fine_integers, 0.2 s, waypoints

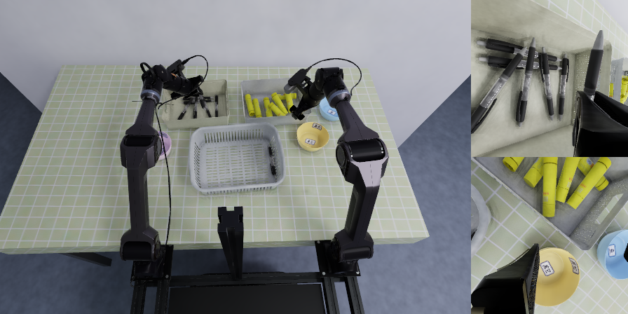R 488 -222 136, 32 4 -95, 67 -72 19, 99. L 584 170 109, 39 -49 -78, 9 -83 56, 9. Camera -138 14 894, 48 2 -87, 0 -100 -2
48777,-22183,13551,27961,11412,4851,9890,58434,17016,10927,25200,2739,4753,888

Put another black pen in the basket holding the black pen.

48762,-22195,13544,27959,11410,4844,9979,59383,17631,7226,24921,2641,4670,59
